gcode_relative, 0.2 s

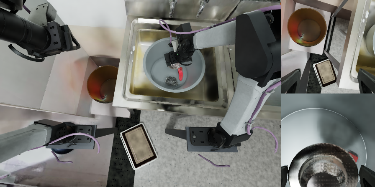R 412 -189 99, 24 6 -97, 27 -96 1, 86. L 284 247 382, 38 -12 -92, 13 -97 18, 69. Camera 38 -4 712, 27 1 -96, 2 -100 -1

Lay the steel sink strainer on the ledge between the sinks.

T1 G91 G1 X-5.1 Y-16.0 Z11.9 A0.1 B0.4 C-1.2 S78.8
T2 G91 G1 X-0.4 Y-17.4 Z-12.6 A-1.5 B1.0 C0.9 S68.6
